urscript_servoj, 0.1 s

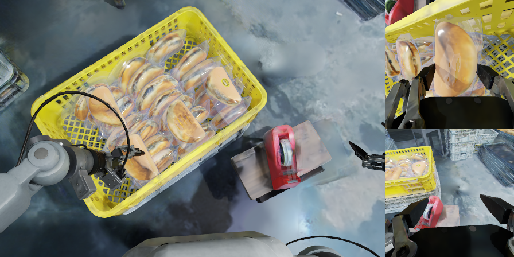R joints -132 51 110 123 51 -34 -53, 301 -441 533, 75 32 -58, 41 -91 2, 101. L joints -95 -6 147 -130 8 -22 42, 296 173 388, 11 -52 -85, -44 74 -51, 74. Camera 142 14 1334, 24 -2 -97, -7 -100 0
servoj([-2.3114, 0.8885, 1.9144, 2.1465, 0.8931, -0.5906, -0.9203]) # right
rq_move(0) # right
servoj([-1.6550, -0.1051, 2.5665, -2.2673, 0.1446, -0.3870, 0.7374]) # left
rq_move(69) # left

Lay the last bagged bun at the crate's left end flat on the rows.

servoj([-1.6154, -0.1166, 2.5453, -2.2617, 0.1546, -0.3816, 0.7204]) # left
rq_move(70) # left
